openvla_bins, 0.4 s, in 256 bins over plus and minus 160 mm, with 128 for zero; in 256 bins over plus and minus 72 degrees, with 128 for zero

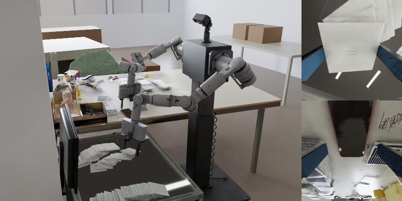R -169 39 2196, -14 79 59, -90 15 -41, 89. L -119 296 1753, -15 95 27, -81 -27 52, 89. Camera 921, 0 -94 -34

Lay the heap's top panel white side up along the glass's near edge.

128 128 128 128 128 128 240 161 125 165 130 156 129 232
